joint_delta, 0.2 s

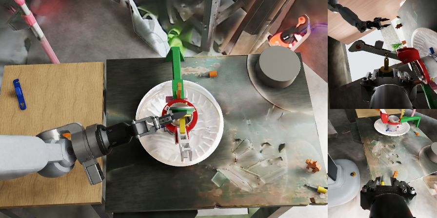R joints -32 3 -33 104 34 -4 -46, 369 -299 67, 22 58 -79, 97 -25 9, 32. L joints -8 -40 107 -86 38 11 -66, 466 52 158, 34 -93 13, 42 3 -91, 45. Camera 92 60 959, 43 4 -90, 8 -100 0

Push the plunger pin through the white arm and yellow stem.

R493497494489516490501499 L500500500500500500500455
